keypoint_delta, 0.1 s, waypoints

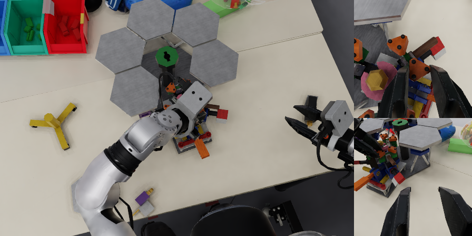R 250 723 243, -72 35 60, 65 6 75, 30. L 52 783 273, 50 72 48, 69 -1 -72, 21. Camera 929, 0 95 31, 100 0 0

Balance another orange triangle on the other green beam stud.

R499499498504502506499501499 L500500500503500497496500504
